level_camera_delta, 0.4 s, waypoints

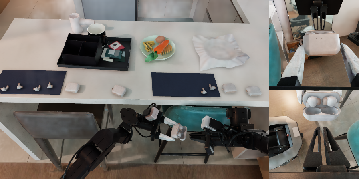R 237 722 330, -76 58 29, 35 -1 94, 8. L 172 728 356, 93 -9 -35, -35 1 -94, 59. Camera 751, 2 79 61, 100 -2 0

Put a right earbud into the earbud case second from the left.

R488513506500500500499 L500500500500500500460
